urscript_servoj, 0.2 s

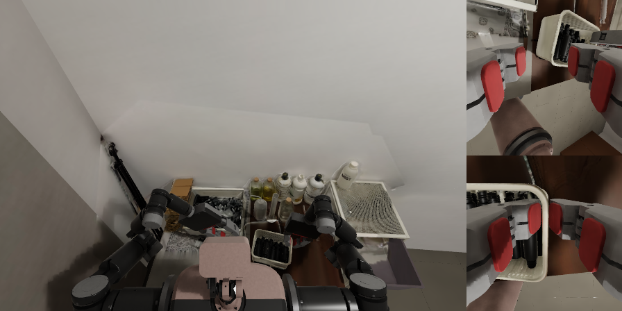R joints -49 78 -136 127 57 -130 -85, 327 -295 87, 2 11 -99, -27 -96 -11, 19. L joints -142 -101 139 -115 -56 109 -94, 320 8 217, 1 -56 -83, -2 -83 56, 62. Camera -126 -27 1223, 69 2 -73, 0 -100 -2
servoj([-0.8560, 1.3665, -2.3654, 2.2208, 0.9892, -2.2737, -1.4812]) # right
rq_move(208) # right
servoj([-2.4771, -1.7596, 2.4186, -1.9994, -0.9822, 1.9063, -1.6362]) # left
rq_move(106) # left

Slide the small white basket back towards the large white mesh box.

rq_move(203) # right
rq_move(99) # left
